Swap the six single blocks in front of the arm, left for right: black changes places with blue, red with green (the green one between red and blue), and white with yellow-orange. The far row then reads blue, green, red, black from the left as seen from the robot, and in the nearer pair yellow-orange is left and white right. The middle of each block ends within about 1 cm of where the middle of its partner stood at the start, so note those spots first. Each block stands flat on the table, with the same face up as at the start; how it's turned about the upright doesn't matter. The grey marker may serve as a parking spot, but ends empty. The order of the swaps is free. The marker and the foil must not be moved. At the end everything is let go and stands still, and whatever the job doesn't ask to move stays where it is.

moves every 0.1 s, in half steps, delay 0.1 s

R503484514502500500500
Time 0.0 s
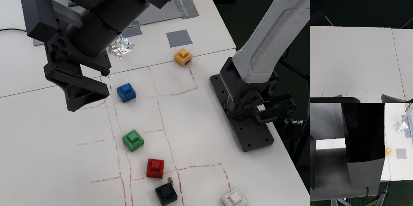C557 R459626337431568478469500595073

R506468526504498498500
R539482543508498477500
R570506551513496459500
R599534561517494439500
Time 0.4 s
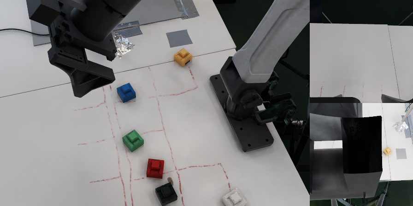C557 R464622342436574481471499596073

R609546568519494428500
R610546580523496426500
R607542586525496428500
R568542549518494448500
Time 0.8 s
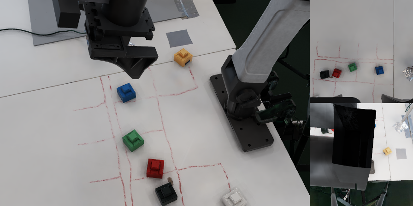C557 R486628355472596491472501596073

R533546512512494469500
R514538497507496481500
R514534497505498484500
R508524499503500488500
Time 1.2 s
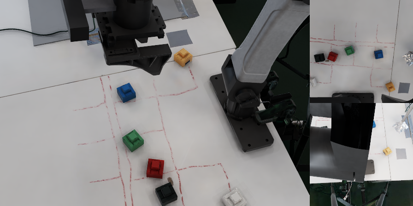C557 R492631359486599496470500596073

R508524499503500488500
R508522499503500488500
R506522500503500488500
R506518502503500490500
R504510502502500494500
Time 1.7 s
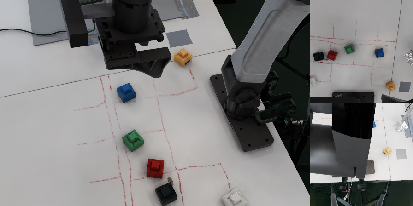C557 R492633358490599496470500595073

R502504500
hold
hold
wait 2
R500504496496492506480
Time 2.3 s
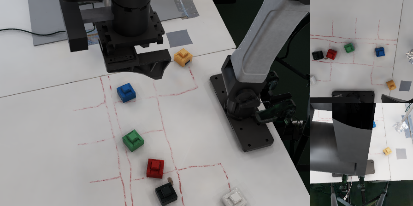C557 R493634358491600497470500595073

R499506490495486510480
R492534475491474517492
R485556461488466523507
R482588447484458523500
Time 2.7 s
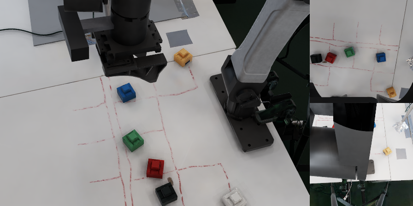C557 R490639356486599495464499593055

R482608441482452523500
R488614441483448517500
R494612442483448509500
R497578464490468507500
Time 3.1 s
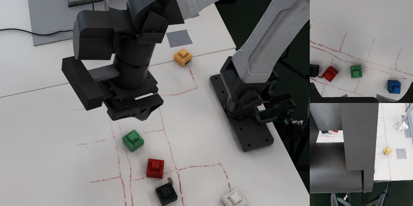C557 R485660347475595484444499583054

R501554484496488502500
R502524494
R498506496
hold
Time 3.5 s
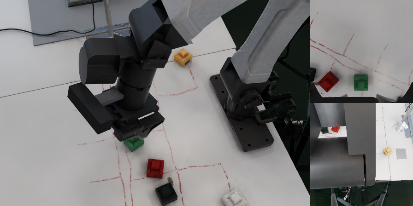C557 R484669345475595480438500578054

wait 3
R496514494
R491528491
R495544488
R499554490
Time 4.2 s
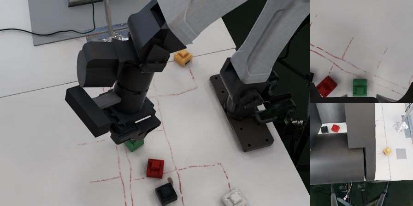C557 R482671343473594479437499578054

R501546492
R502534496
R502518498
R502508500
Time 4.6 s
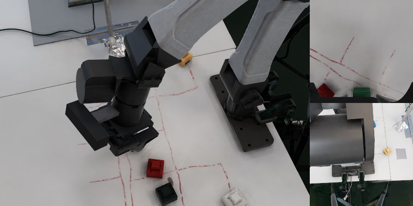C557 R482679342474594479437500577054

R504504502
hold
hold
hold
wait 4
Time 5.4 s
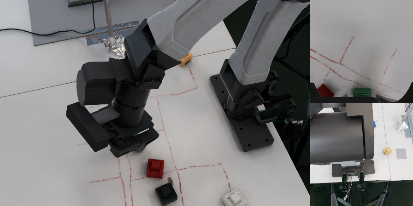C557 R482679342475594479437501578054

R498498500500500502468
R498498500500500502468
R500498500500500500482
R500498500500500500494
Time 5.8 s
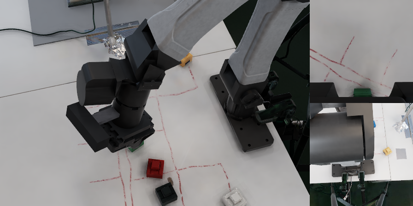C557 R482679342474594479437501578028

R484466497499500508494
R467436494495500516494
R469410494495500516504
R469390494493502519500
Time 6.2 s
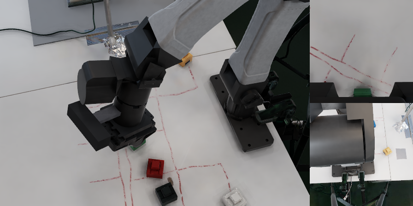C557 R483677342475594479437501578028

R468406472497506512500
R464430453498508504500
R450460416496516504500
R440484392494524502500
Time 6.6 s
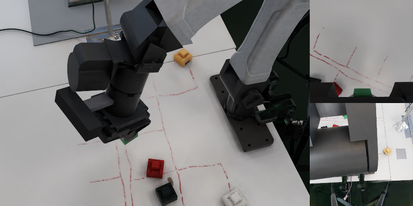C557 R479665337471593478438499578029

R447512402494526502500
R450528422494526502490
R481556465500520498490
R506578494505514492504
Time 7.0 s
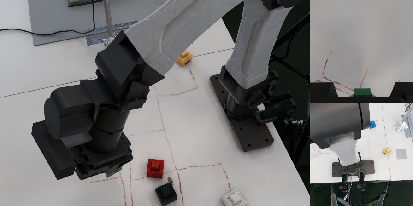C557 R472669322469593479444500583029

R515566509507508491500
R517552511507504489500
R504522504
R498506498500502500490
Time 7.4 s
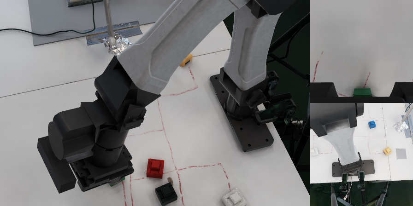C557 R473678322471594483448500585029

R500504498
R500504500500500500504
R500504500
R502504500
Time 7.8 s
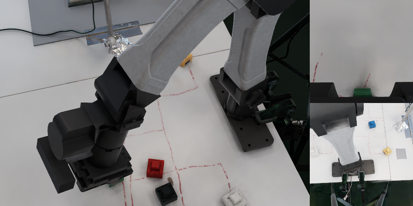C557 R473679322471594483449500586029

hold
hold
R500502500500500498526
R500502500500500498526
R485468491496500506516
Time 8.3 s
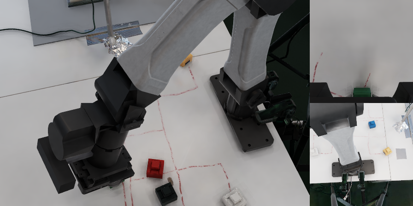C557 R473679322471594483449500586047

R473432482491500513500
R477406484491500515500
R479384486489498517500
R493388488489484515500
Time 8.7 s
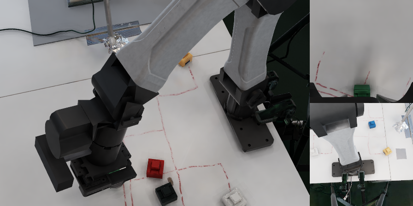C557 R473674322472595483448500586054

R505404488489470513500
R540450503494444506500
R571486515498422500500
R588500522498402500500
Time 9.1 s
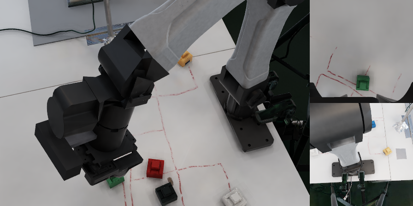C557 R476665323472593478437499577054

R592502523498390500500
R573488511493378511500
R560480502487370517500
R536496499493414511500
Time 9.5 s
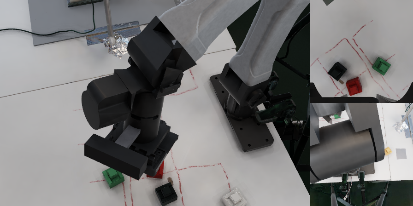C557 R491667329489595470407501536054

R516518503500462502500
R506516504502488498500
R504510502
hold
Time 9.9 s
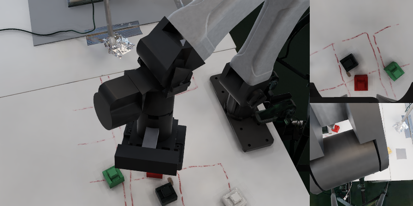C557 R494668329496595468401501513054

hold
hold
R500514494
R501530490
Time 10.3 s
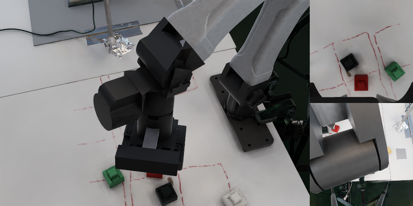C557 R494669329496595468401500513054

R503546488
R507554487
R507544489
R508532493
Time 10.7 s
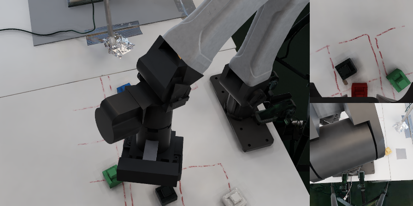C557 R493676327496594467401499510054

R504516496
R504506498
hold
hold
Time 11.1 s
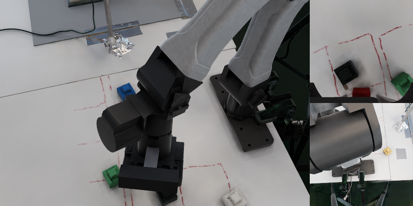C557 R494679326497594467401500510054

hold
hold
R500500500500504500468
R500498500500502500467
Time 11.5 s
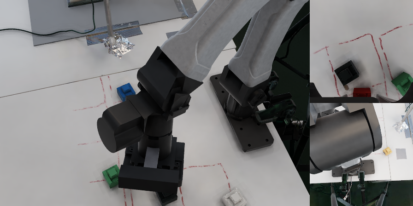C557 R494679326497594467401501511046

R500498500500502500483
R498498500500500500494
R482466495495500508494
R463436491491500515494
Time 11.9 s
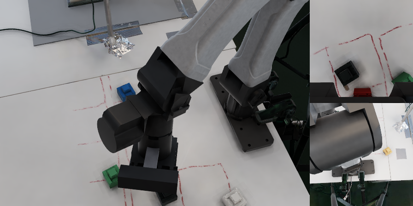C557 R494679326497594467401501512028

R462408499489502517504
R456388503487502519500
R452398526491524515500
R449418540493546511500
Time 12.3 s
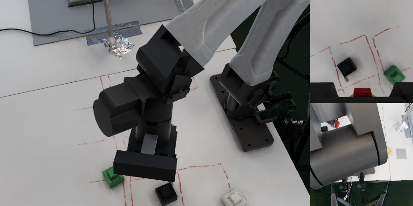C557 R493669328494594466401499515028

R445466564496570502500
R446502582500588496500
R457532573502580496500
R476558560503566492500
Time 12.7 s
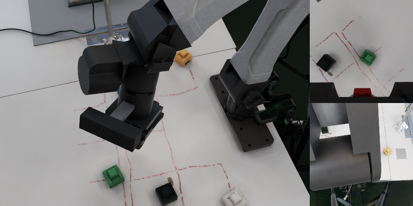C557 R484665338480593469412498548028

R500574530503538488500
R505572510501518490500
R504550496502506494500
R506534494
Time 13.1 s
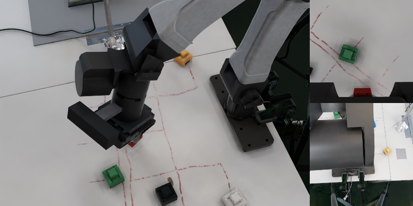C557 R482676342478594474424500565028

R504516496
R502508498
hold
hold
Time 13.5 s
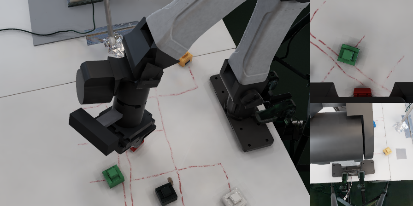C557 R482679342478594475424500566028

hold
R500502502500498500526
R500500502500498500526
R484470499499498508517
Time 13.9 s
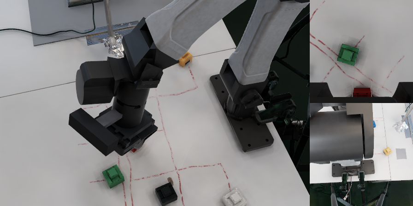C557 R482679342479594475425500566047

R466440497495498516500
R466416505495498518500
R465396511494498521500
R472400496493502519500
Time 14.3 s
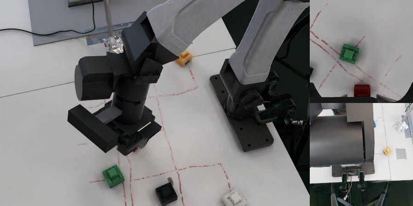C557 R482674342478594475424500565055

R478412476495506512500
R469442440494520506500
R456468415494534504500
R445478402490546505500
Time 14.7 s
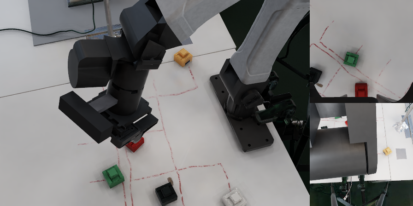C557 R479664337474593474426498567055

R442478400490554505500
R475502438498546498500
R506532473503538492500
R516532501505526490500
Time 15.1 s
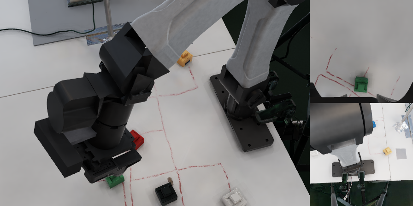C557 R474666323470593478440500580055

R513520507504516494500
R504504504502508498500
hold
hold
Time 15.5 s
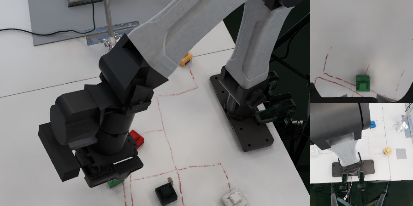C557 R476669324472594482447500585055

hold
R494514502500502500500
R488530503500504500500
R486548505
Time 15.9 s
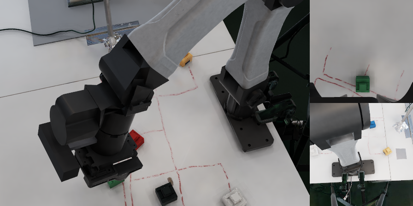C557 R475670323471594482447500585055

R487558511502506496500
R494550504502502496500
R498538498
R500520496
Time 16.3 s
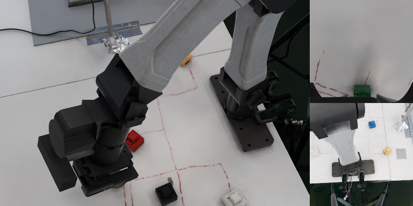C557 R473678323471594482448500585055

R500510500
R498504502
R500504502
hold
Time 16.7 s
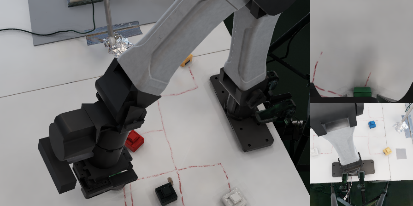C557 R473679322471594483449500586055

R500504502
hold
hold
R498502500502498500467
R498500500500498500467
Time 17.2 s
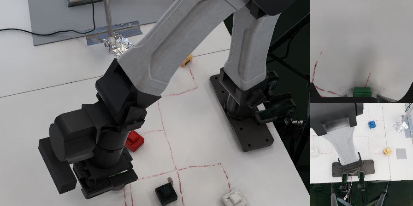C557 R473680322471594483449500586047

R498498500500498500482
R498496500500500500494
R483462491497500508494
R471428482491498515494
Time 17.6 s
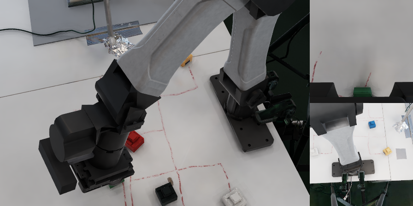C557 R474680322472594483449500586028

R477402484491492515504
R483378483489486517500
R518402497491466511500
R549438506494450502500
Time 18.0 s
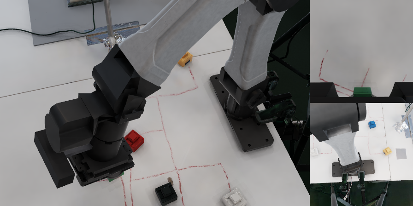C557 R474672323472595483447500585028

R571466511496422500500
R583484510496402502500
R585490508494388504500
R580492502490382505500
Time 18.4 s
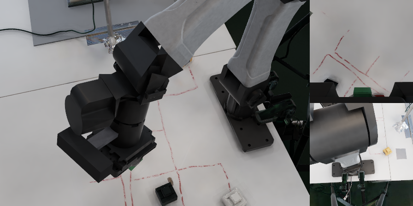C557 R484666327481595475421500561028

R558510494489400509500
R537526483487418511500
R523550482492448505500
R515564483496472498500
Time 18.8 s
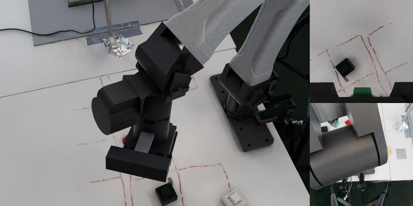C557 R493671327493594467402500520028

R509554491500488496500
R510540501504496496500
R506514500
R502502498
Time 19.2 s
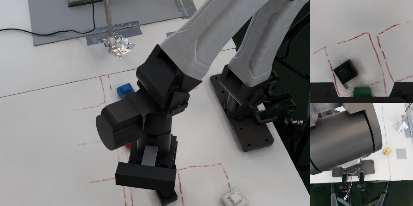C557 R494679327496594467401501514028

hold
hold
hold
hold
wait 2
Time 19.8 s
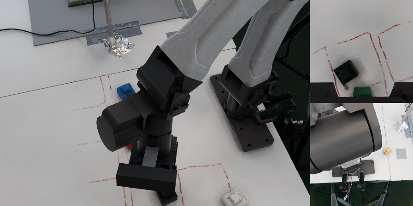C557 R494680327497594467401501513028

hold
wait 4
R500498498500500502526
R498496498500500502526
R481466493495500508516
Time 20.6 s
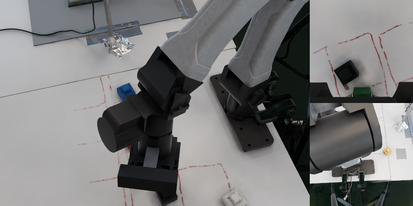C557 R495680326497594467401501512047

R465438487491502515500
R465416495491500513500
R466404501491500513500
R485416489491488509500
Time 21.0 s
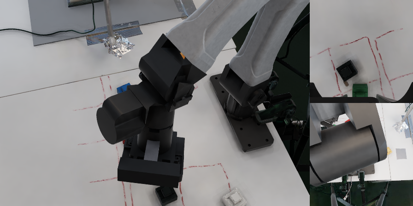C557 R493672326494594466401498511054

R500428470490474505500
R510460449494452498500
R513484435496434496500
R512498425496416500500
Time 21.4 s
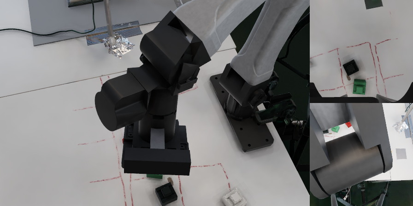C557 R494663324497593464400496497054

R510502423494404504500
R515518455500436500500
R519536489508470493500
R516532505509492491500
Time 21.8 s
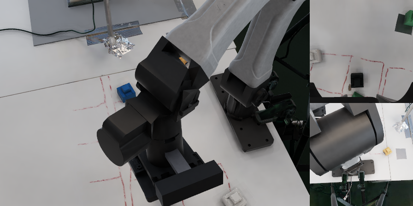C557 R497665315511593466409496459054

R513526507509498491500
R504516504506500494500
R502514502506500496500
R502512502504500496500
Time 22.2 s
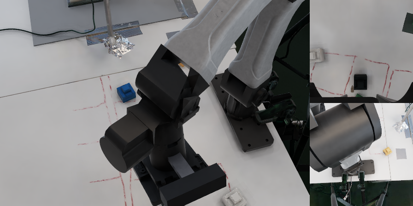C557 R498667316513594468410498457054

R502512502504500496500
R502510502
R502506500
hold
